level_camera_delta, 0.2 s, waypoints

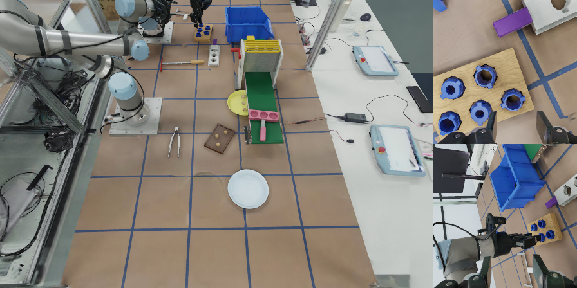R -213 633 1143, 51 44 74, -25 90 -36, 48. L -125 885 1420, 0 100 0, -45 0 -89, 47. Camera 998, 0 87 50, 100 1 0

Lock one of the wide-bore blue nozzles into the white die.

R500500500500500500501 L501506500500496501501
